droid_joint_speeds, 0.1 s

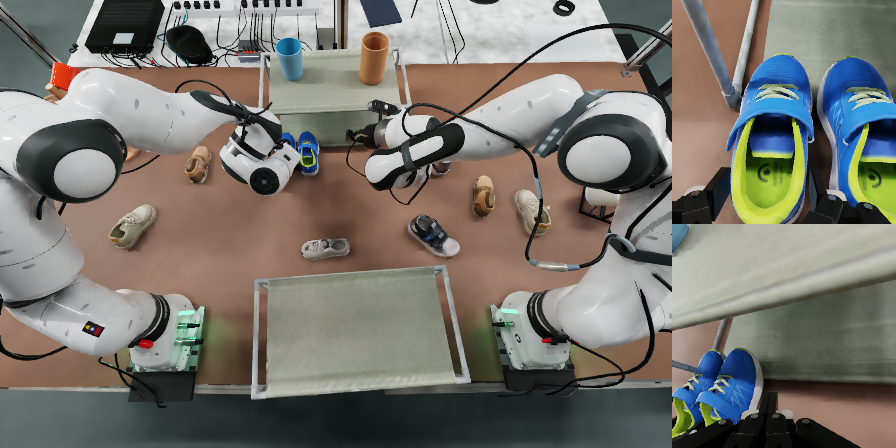R joints 16 41 32 -116 22 202 6, 563 -18 118, 49 55 -68, 20 -83 -52, 0. L joints -24 29 -12 -126 105 152 -135, 514 209 33, 63 3 -78, 6 -100 1, 68. Camera -50 18 932, 35 1 -94, -1 -100 -1

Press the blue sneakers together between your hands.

[0.49, 0.52, -0.26, 0.61, 0.11, 0.00, -0.04, 1.00, -0.02, -0.10, -0.02, -0.09, -0.07, -0.01, 0.03, 0.25]
